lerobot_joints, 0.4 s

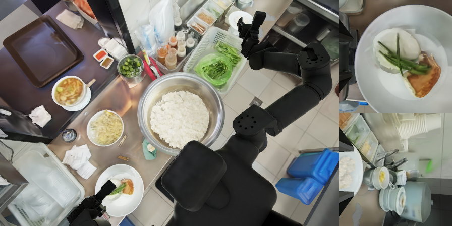R joints -52 -110 96 -99 -112 -33 -36, 298 -820 259, 48 -83 -27, -87 -50 0, 60. L joints -11 93 -33 -144 -11 54 -74, 286 382 146, 0 16 -99, -100 3 0, 46. Camera 163 8 1059, 16 -19 -97, -77 -63 0
{"right_j1.pos": -52.5, "right_j2.pos": -109.9, "right_j3.pos": 96.4, "right_j4.pos": -99.4, "right_j5.pos": -112.2, "right_j6.pos": -32.7, "right_j7.pos": -36.2, "right_grip.pos": 56, "left_j1.pos": -10.8, "left_j2.pos": 93.3, "left_j3.pos": -33.5, "left_j4.pos": -144.0, "left_j5.pos": -11.2, "left_j6.pos": 54.0, "left_j7.pos": -74.1, "left_grip.pos": 43}

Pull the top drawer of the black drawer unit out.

{"right_j1.pos": -52.5, "right_j2.pos": -109.9, "right_j3.pos": 96.4, "right_j4.pos": -99.4, "right_j5.pos": -112.2, "right_j6.pos": -32.7, "right_j7.pos": -36.2, "right_grip.pos": 56, "left_j1.pos": -10.0, "left_j2.pos": 85.8, "left_j3.pos": -33.4, "left_j4.pos": -145.9, "left_j5.pos": -23.6, "left_j6.pos": 57.8, "left_j7.pos": -83.9, "left_grip.pos": 34}
